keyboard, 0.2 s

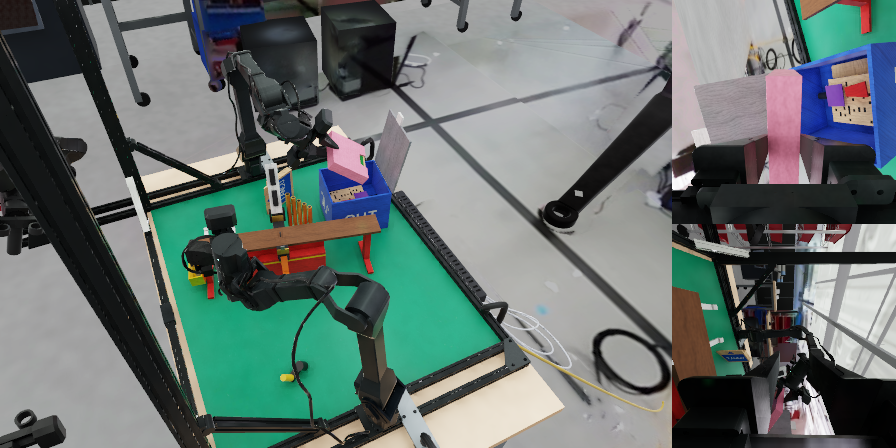R -258 761 769, -28 -4 96, 3 -100 -3, 33. L -11 788 1049, 82 56 10, -57 82 5, 28. Camera 1052, 0 71 70, 100 0 0

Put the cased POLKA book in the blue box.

L> d25 f39 w5 k4 q6 j2 x28
